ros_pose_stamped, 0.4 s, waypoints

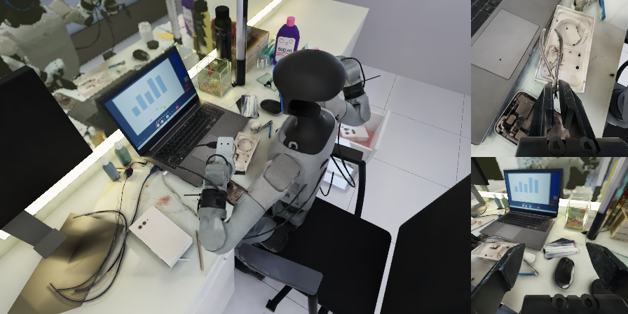R 164 -284 188, 88 36 -29, 36 -93 -5, 82. L 182 58 47, 21 -66 -72, -91 -41 11, 6. Camera -82 460 724, 31 -52 -80, -86 -52 0
right_pose: {position: {x: 0.1640, y: -0.2837, z: 0.1881}, orientation: {x: -0.793, y: -0.133, z: -0.579, w: 0.132}}
right_gripper: {position: 0.0822}
left_pose: {position: {x: 0.1819, y: 0.0576, z: 0.0474}, orientation: {x: 0.789, y: -0.487, z: 0.284, w: 0.243}}
left_gripper: {position: 0.0057}

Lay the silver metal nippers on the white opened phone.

right_pose: {position: {x: 0.1640, y: -0.2836, z: 0.1881}, orientation: {x: -0.793, y: -0.133, z: -0.579, w: 0.132}}
left_pose: {position: {x: 0.1708, y: 0.1217, z: 0.0521}, orientation: {x: 0.787, y: -0.494, z: 0.298, w: 0.219}}
left_gripper: {position: 0.0000}
